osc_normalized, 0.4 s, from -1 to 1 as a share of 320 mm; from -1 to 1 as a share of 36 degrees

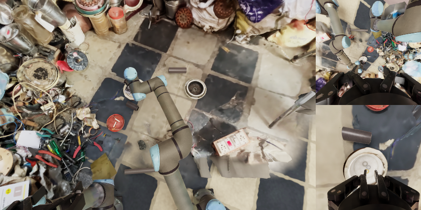R 824 132 74, 17 10 -98, 41 90 16, 29. L 258 225 724, 47 2 -88, -3 100 1, 87. Camera 320 -19 1151, 31 -3 -95, -7 -100 0

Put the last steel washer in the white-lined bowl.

[0.000, 0.000, 0.001, 0.000, 0.000, 0.000, 0.33, 0.000, 0.000, 0.000, 0.000, 0.000, 0.000, -0.99]
